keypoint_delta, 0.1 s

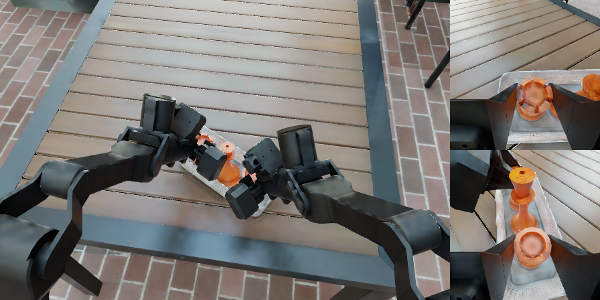R 53 651 369, -48 70 54, 76 1 66, 37. L -47 647 455, 49 64 60, 77 0 -64, 37. Camera 728, 0 83 55, 100 0 0

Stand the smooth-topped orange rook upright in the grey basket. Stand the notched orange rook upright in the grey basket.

R500499501483501484517502513 L499502500519498486486498514
